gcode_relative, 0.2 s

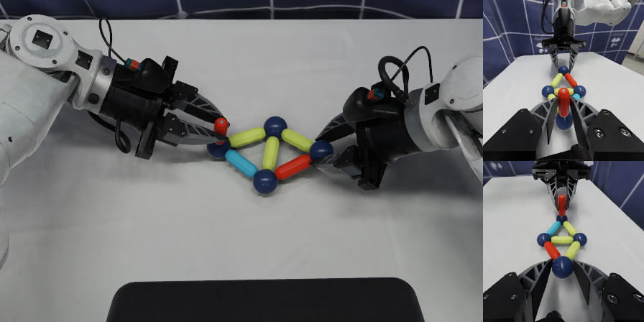R 438 -92 48, 13 69 -71, 98 -19 0, 34. L 465 54 62, -18 -89 -42, -98 19 0, 18. Camera 4 3 854, 46 2 -89, 1 -100 -2

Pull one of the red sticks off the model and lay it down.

T1 G91 G1 X0.0 Y-1.4 Z-3.9 A0.0 B0.0 C0.0 S21.2
T2 G91 G1 X0.6 Y0.6 Z0.3 A-1.0 B0.5 C0.1 S3.4
